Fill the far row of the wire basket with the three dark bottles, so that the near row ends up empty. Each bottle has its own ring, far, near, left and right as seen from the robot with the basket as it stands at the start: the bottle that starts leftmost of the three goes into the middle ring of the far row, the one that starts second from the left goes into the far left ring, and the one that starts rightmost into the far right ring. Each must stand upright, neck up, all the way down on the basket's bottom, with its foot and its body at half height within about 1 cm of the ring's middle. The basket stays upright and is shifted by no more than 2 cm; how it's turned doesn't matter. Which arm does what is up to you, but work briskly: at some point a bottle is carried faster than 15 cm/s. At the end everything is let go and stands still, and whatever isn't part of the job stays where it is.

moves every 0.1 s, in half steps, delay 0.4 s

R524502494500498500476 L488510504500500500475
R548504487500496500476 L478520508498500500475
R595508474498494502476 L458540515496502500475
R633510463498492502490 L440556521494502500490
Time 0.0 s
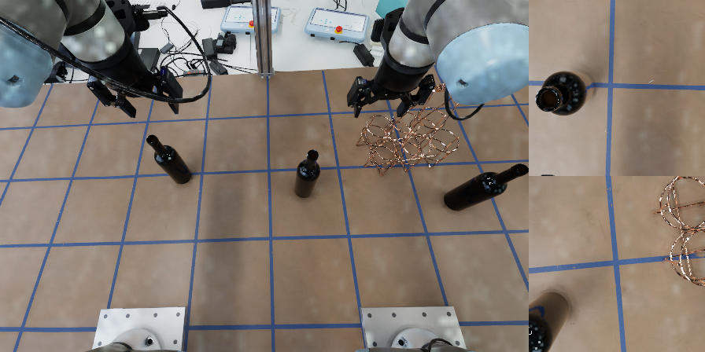C565 R556617340505600505600496495088 L439604335501600507600499505088

R669514453498488502482 L419576528492504500485
R691516446498486502500 L405590532492504502500
R707518442496486504500 L403592532492504502500
R713518438496486504500 L405590532492504502500
R717518438496486504500 L417578526492502500500
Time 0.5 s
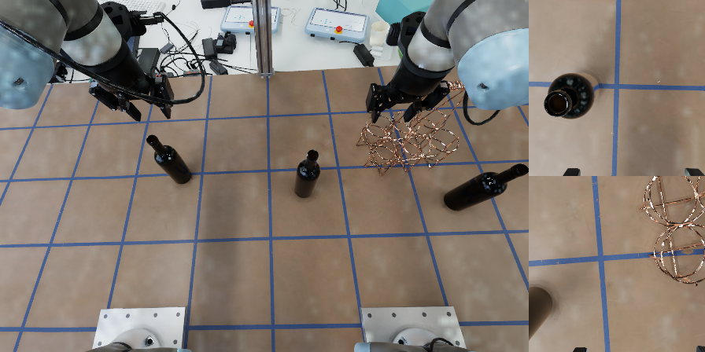C565 R569618337504600504600496498064 L433609337501600505600499504063

R719520436496484504500 L432564523494502500500
R721520436496484504500 L452544515
R721520434496484504500 L470528509
R713518436496486502500 L484516506
R705518438498486502500 L492508504
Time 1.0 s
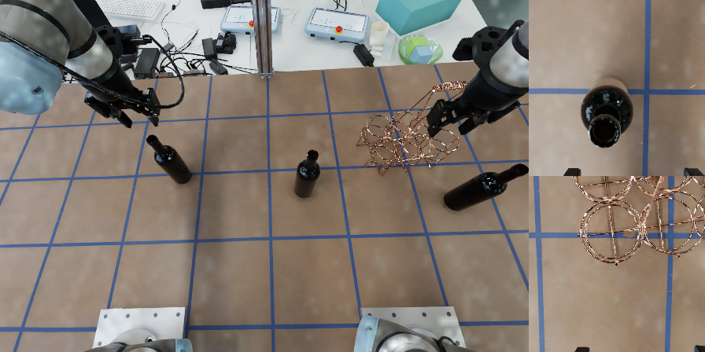C565 R597621329502600502600497505064 L421621341500600501600500502063

R675516447498488502500 L496504502
R647514457498490502500
R601508470498494502500
R564504483 L504498498
R534502491 L504498498
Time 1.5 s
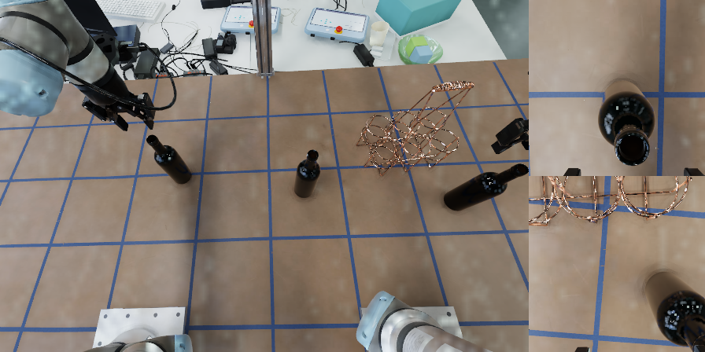C565 R633624319501600500599499514064 L416625343500600500600500502063

R516500496 L504498498
R508500498 L504498498
hold
hold
hold
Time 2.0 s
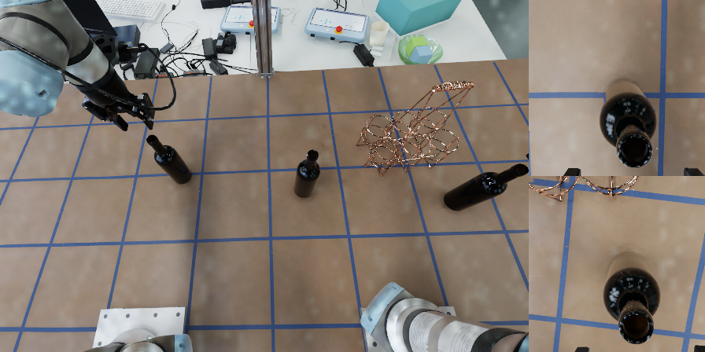C565 R645625316500600500599500516064 L416626343500600500600500502063

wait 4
R500520502 L500520502
R500540502 L504540502
R502572502 L504570504
R500594502 L504594504
R500598502 L504600502
R500594500 L504596502
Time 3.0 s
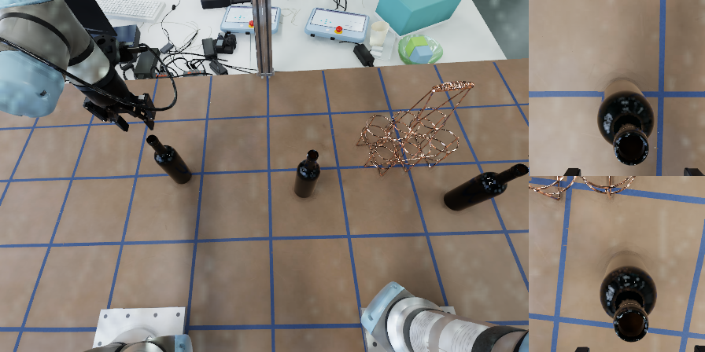C565 R646626316500600500599500516064 L416626342500600500600500502063

R500568500 L502570500
R500546500 L502548500
R500526500 L500528500
R498514500 L500516502
R498506500 L500508502
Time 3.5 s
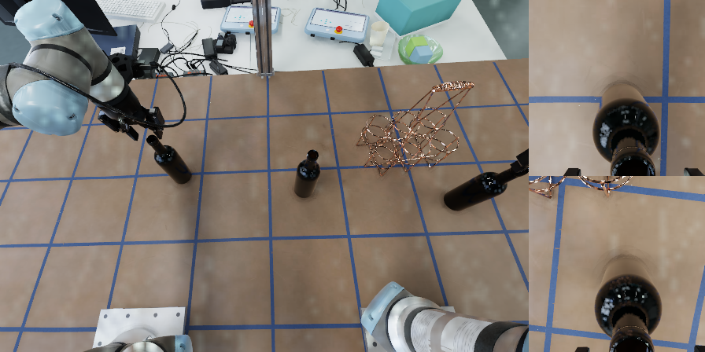C565 R646639316500600500599500516064 L417639343500600500600500502063

L500506502
L500504502
hold
hold
hold
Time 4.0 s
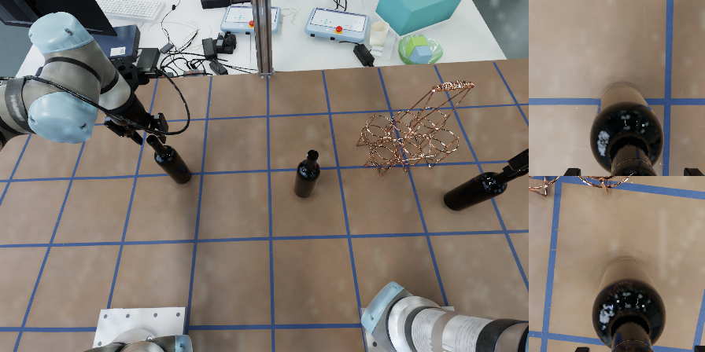C565 R646642316500600500599500516064 L417642343500600500600500502063

hold
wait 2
R502500500500500500460 L500498500500500500460
R502500500500500500460 L500498500500500500460
R502500500500500500460 L500498500500500500460
hold
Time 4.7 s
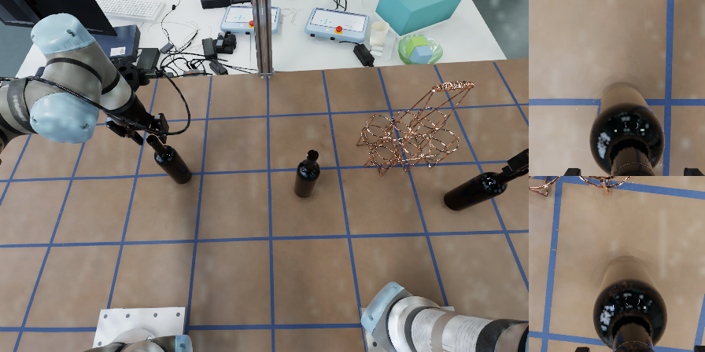C565 R646642316500600500599500516064 L417643343500600500600500502063

R500498500500500500460 L500498500500500500460
R500498500500500500460 L500498500500500500462
R500478500500500500470 L502478500500500500469
R500458500500500500470 L504458500500500500469
R500418502502500500470 L518440502500500500469
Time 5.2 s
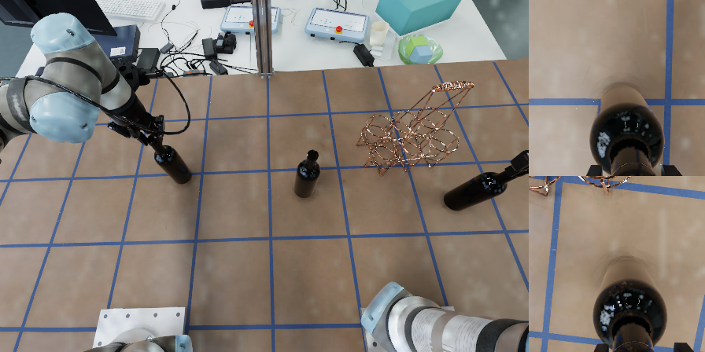C565 R646642316500600500599500516030 L417642343500600500600500502031

R500382506 L532428505
R502360518 L564428511
R501350530 L592434518
R503360548 L634448525
R503374564 L667466531
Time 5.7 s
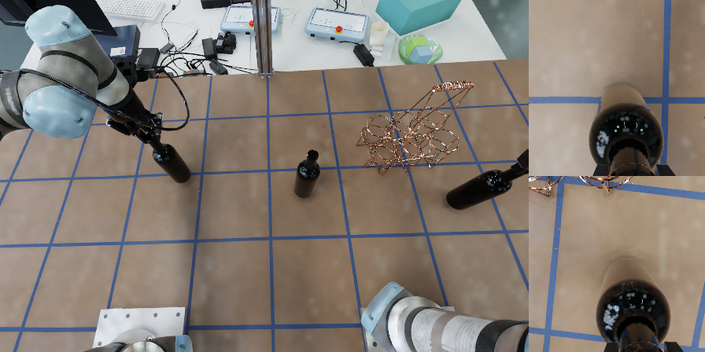C565 R646636316499600499599501516031 L418638343500600499600500502031

R504400584 L693480536
R504420600 L709490538
R504446626 L717496538
R505464648 L721500538
R501480672 L721502538
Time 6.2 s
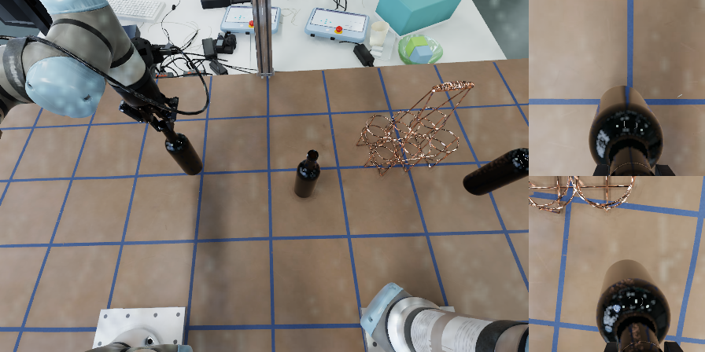C565 R647617321500600500599500516031 L433630346500600500600500502031

R498490688 L723504540
R486496696 L711514538
R476500700 L701524536
R459502681 L667538529
R445502665 L636550523
